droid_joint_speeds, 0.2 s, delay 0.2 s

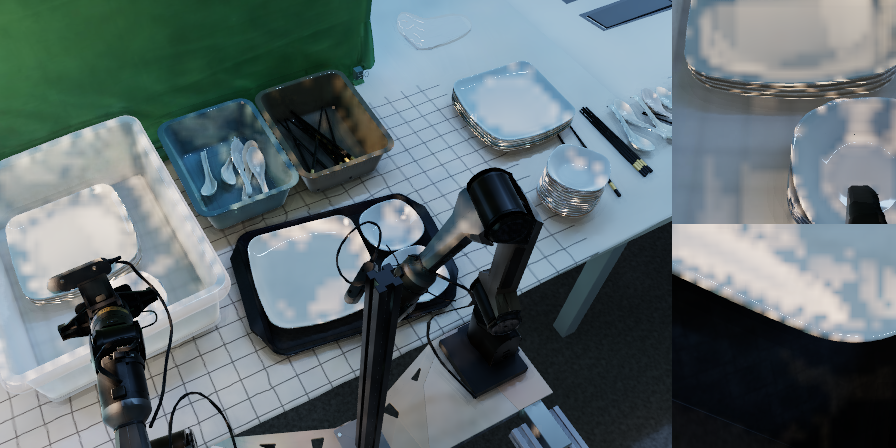R joints 76 91 -28 -36 56 75, 133 -199 31, 39 -41 -83, 37 -75 55, 7. L joints -7 39 -37 11 41 -14, 237 301 239, 79 4 -62, 5 -100 0, 30. Camera -410 213 1142, 55 -27 -79, -44 -90 0

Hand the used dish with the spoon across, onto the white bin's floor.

[0.16, -0.42, -0.10, -0.09, 0.40, -0.43, 1.00, -0.03, -0.07, 0.01, -0.13, -0.01, 0.36, 0.70]
